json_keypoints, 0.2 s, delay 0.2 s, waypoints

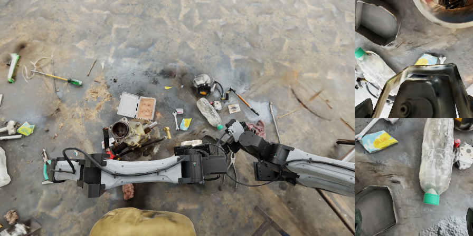R 166 -220 140, 49 45 -75, 70 -72 2, 98. L 93 -60 189, 37 -9 -92, -14 98 -15, 85. Camera 60 6 850, 24 0 -97, 2 -100 1
{"right": {"points": [107.2, -273.5, 230.3, 124.5, -177.3, 139.2, 206.5, -261.8, 141.7]}, "left": {"points": [48.5, -49.2, 300.2, 86.2, -8.9, 181.4, 100.7, -111.9, 197.6]}}

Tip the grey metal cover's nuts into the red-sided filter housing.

{"right": {"points": [107.2, -274.2, 229.9, 124.4, -178.4, 138.3, 206.6, -262.7, 141.3]}, "left": {"points": [188.1, -6.6, 350.0, 194.4, -16.9, 222.6, 238.5, -84.1, 261.4]}}
